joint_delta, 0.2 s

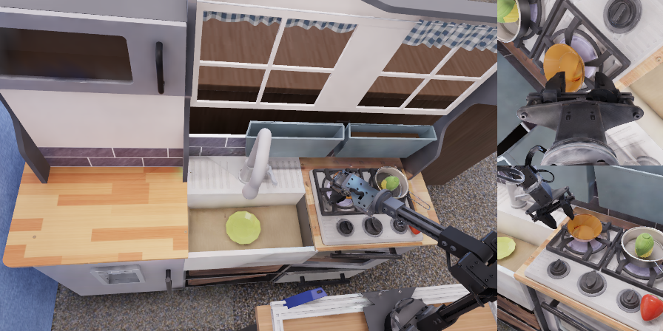R joints 29 10 22 -33 53 7, 317 99 80, 31 -32 -90, -57 69 -44, 37. Camera -11 497 814, 47 -19 -86, -8 -98 18

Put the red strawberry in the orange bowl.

R439463541540485486513
